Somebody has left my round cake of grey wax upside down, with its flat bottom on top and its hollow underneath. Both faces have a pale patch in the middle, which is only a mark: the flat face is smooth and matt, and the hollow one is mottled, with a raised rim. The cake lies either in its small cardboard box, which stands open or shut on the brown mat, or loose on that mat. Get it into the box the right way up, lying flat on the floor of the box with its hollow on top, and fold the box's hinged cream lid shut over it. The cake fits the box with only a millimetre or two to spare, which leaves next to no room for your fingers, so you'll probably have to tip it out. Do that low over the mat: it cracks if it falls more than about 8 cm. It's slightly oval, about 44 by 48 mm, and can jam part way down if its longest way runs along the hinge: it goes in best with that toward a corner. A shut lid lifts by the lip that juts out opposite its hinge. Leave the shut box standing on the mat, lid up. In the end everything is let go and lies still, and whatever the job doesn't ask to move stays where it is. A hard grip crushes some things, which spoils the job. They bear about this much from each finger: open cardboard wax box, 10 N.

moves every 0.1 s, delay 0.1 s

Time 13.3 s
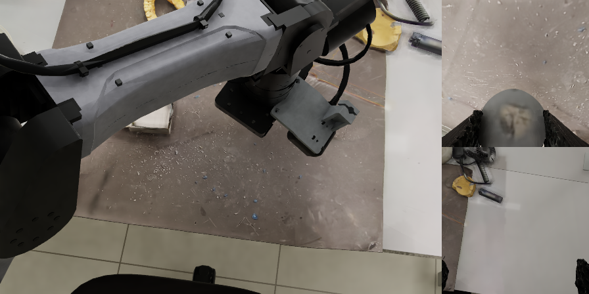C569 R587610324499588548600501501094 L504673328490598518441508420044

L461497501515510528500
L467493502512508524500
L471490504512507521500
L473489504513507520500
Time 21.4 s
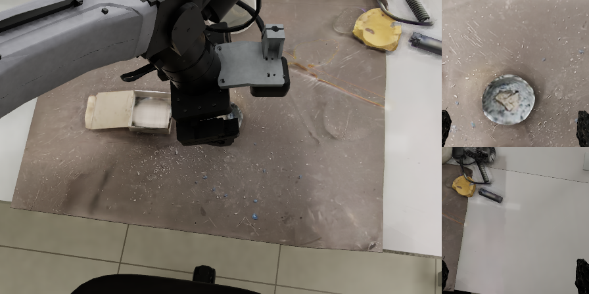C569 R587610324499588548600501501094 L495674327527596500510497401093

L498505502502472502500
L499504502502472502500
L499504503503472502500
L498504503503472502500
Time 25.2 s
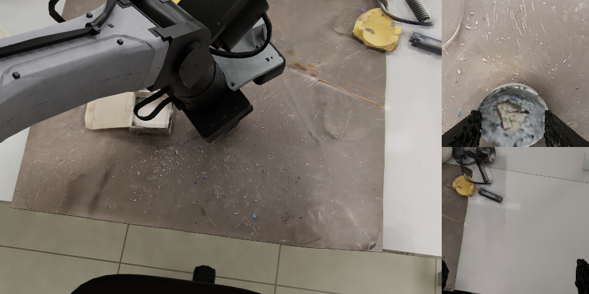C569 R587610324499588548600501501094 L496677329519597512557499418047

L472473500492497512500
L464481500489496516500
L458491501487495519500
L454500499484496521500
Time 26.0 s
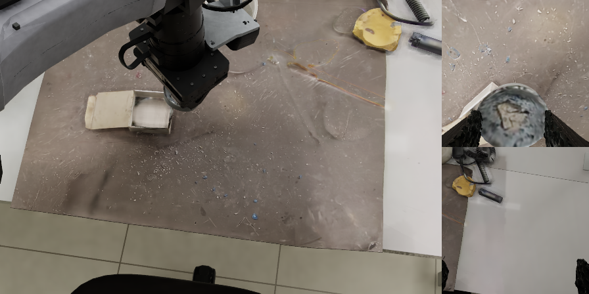C569 R587610324499588548600501501094 L482671332496600497564500423047

L470496496489499513500
L473497496490500511500
L477500494492500509500
L482502494493501507500
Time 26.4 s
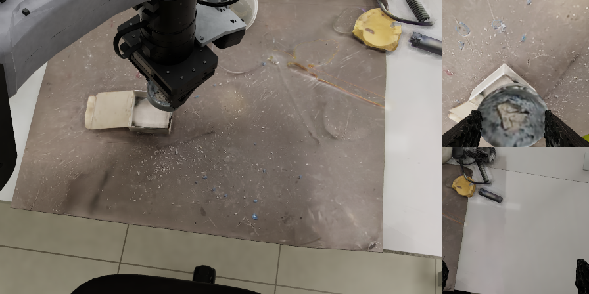C569 R587610324499588548600501501094 L477671332488599490566501425047

L485504495494501506500
L485506495494501505500
L485507496494501505500
L485507496495501505500
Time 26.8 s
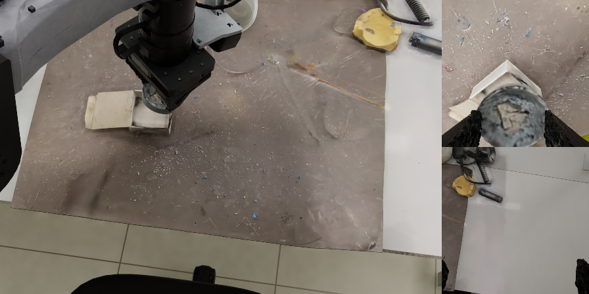C569 R587610324499588548600501501094 L476672332486598489566501425047

L486506495495501505500
L487505494495502504500
L488504495495502504500
L489504495495501504500
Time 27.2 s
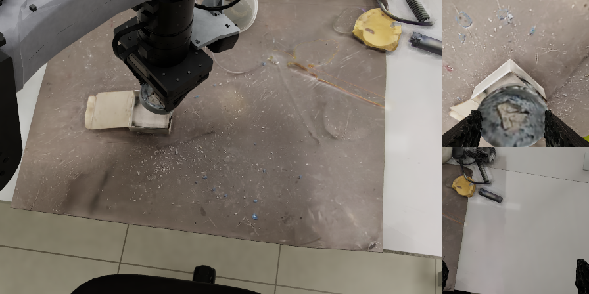C569 R587610324499588548600501501094 L475673332485598488566501425047

L489503496495501503500
L489503496495501503500
L490502496496501503500
L492500495496501503500
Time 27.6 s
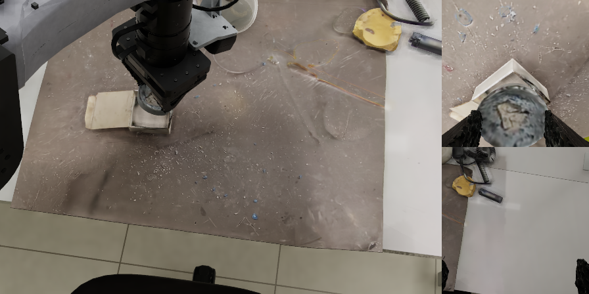C569 R587610324499588548600501501094 L474674332484598487566501425047

L495499495497501502500
L497499496
L499499498
hold
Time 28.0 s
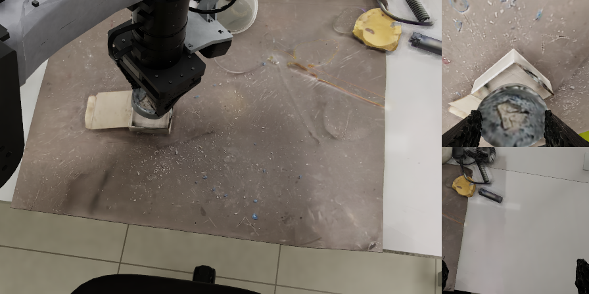C569 R587610324499588548600501501094 L473674330482597484565500424047

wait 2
L499503499
L497506498500501501500
L497509499
L500509502
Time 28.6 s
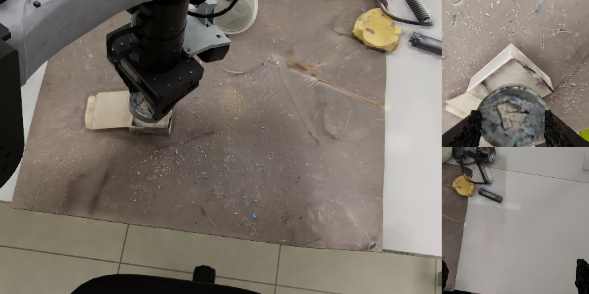C569 R587610324499588548600501501094 L472675329480596482565499424047

L503509505
L505509508503500498500
L506509510503500498500
L507508511503500498500
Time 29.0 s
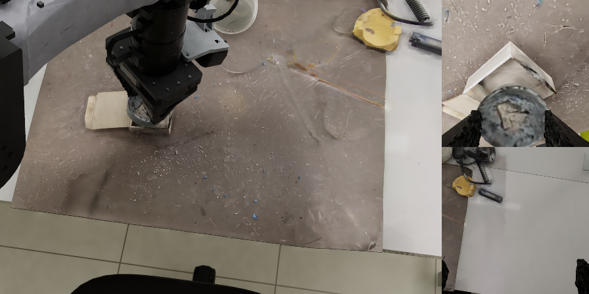C569 R587610324499588548600501501094 L471676329479596482565499424047

L507506511504500497500
L508503513505500496500
L508500513508500492500
L507500511510500489500
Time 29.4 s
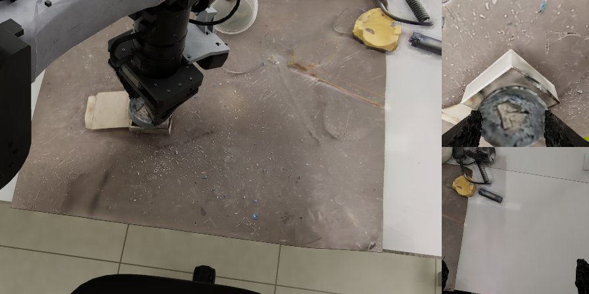C569 R587610324499588548600501501094 L471678330479596482565499424047

L507499509512500487500
L508494509514500485500
L509494510514500485500
L511493512514500484500
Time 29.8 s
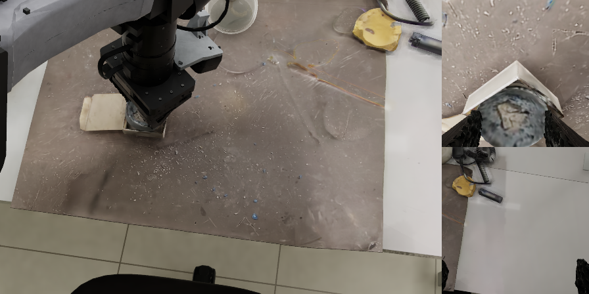C569 R587610324499588548600501501094 L470680329486598489564501423047

L512493512514500483500
L512492512514500483500
L512492512512500485500
L513491512510500487500
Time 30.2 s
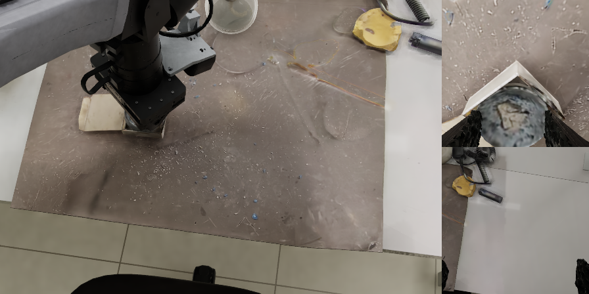C569 R587610324499588548600501501094 L470680329494600496564501423047

L513492512508500489500
L513491512507500490500
L512492511507500491500
L512492511507500491500
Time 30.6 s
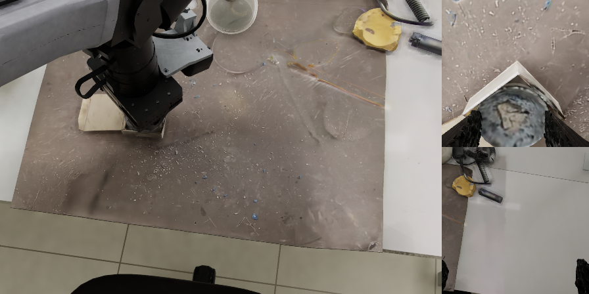C569 R587610324499588548600501501094 L469680329496600498564501423047

L512493510506500492500
L511494510505500493500
L508496507504500496500
L505498503502500497500
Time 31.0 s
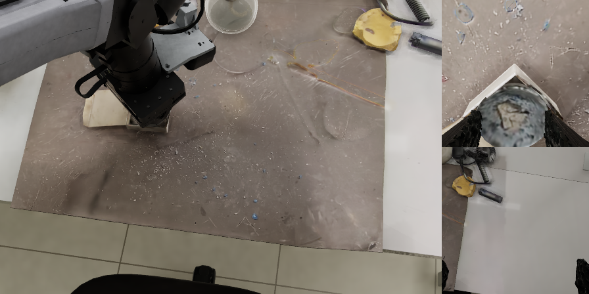C569 R587610324499588548600501501094 L472680331502600503564500424047

L503498502
L502497501
L503497501
L503497501
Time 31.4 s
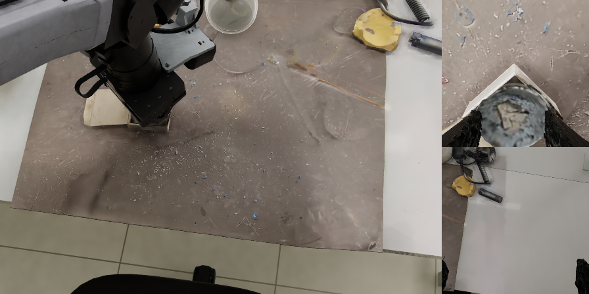C569 R587610324499588548600501501094 L472680331503600502564500424047

L503497501
L502497501
L502497501
L502498500
L501498500
hold
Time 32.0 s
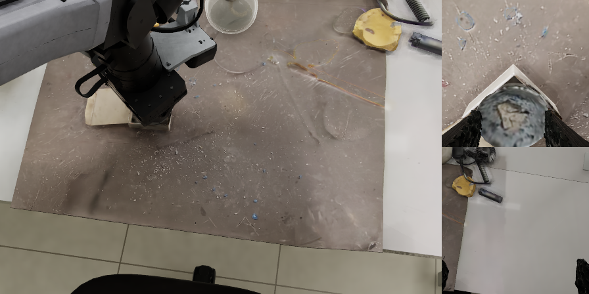C569 R587610324499588548600501501094 L472680332504600503564500424047

hold
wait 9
L500500501501500501514
L500500500501500501505
hold
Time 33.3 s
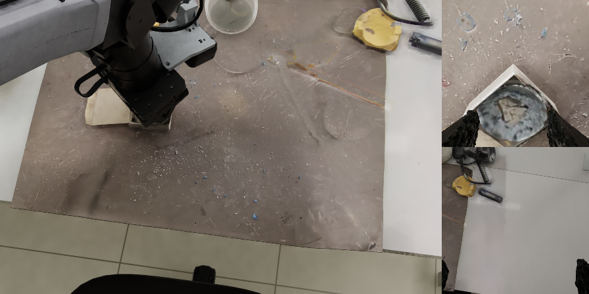C569 R587610324499588548600501501094 L472680332504600504564500424056

hold
hold
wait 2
L499500500500500500505
L499500500500500500505
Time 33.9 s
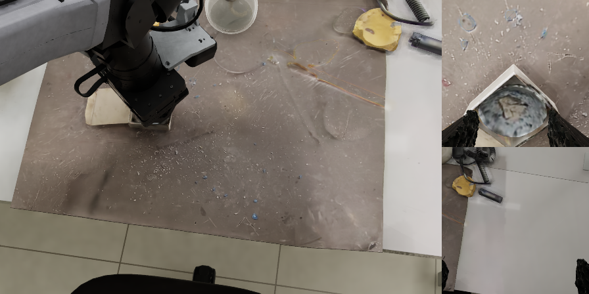C569 R587610324499588548600501501094 L472679332504600504564500424053

hold
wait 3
L500498500
L500495500
L498489500500501498513
